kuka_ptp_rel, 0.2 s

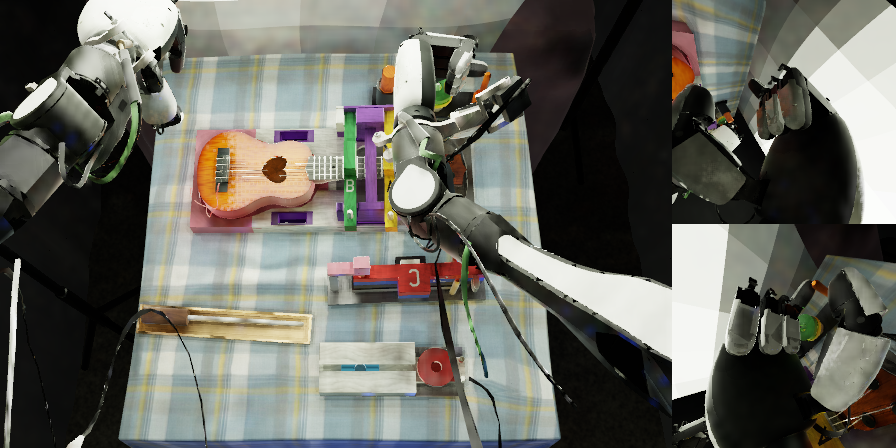R joints -27 -98 98 -101 -41 -29, 629 -169 80, 32 -65 -69, -91 -41 -4, 19, tips 41 97 69, 45 57 80, 26 79 3, 39 82 -12, 57 74 -22. L joints 9 -67 87 49 21 5, 593 209 130, 0 -39 -92, 100 0 0, 47, tips 22 -109 82, 23 -40 88, 19 -76 14, 35 -76 4, 52 -75 -7. Camera 151 -9 869, 34 3 -94, 1 -100 -3

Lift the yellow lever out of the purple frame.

R: PTP_REL {A1 3.85, A2 3.37, A3 -6.95, A4 7.23, A5 -1.66, A6 2.06}
R: GRIP(30.7)
R: SET_index({index_x 0.0, index_y -1.2, index_z 0.4})
L: GRIP(53.5)
